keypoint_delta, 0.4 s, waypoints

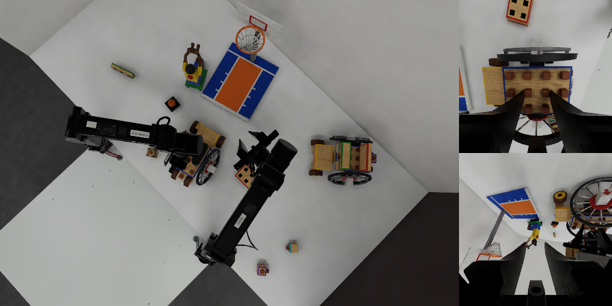R 54 993 158, -38 67 64, -75 19 -63, 36. L -141 1112 109, 18 97 -15, -50 -4 -87, 45. Camera 1233, 0 99 11, 100 0 0

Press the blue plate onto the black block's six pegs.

R501500501501500501496502495 L499509500513503543467501465
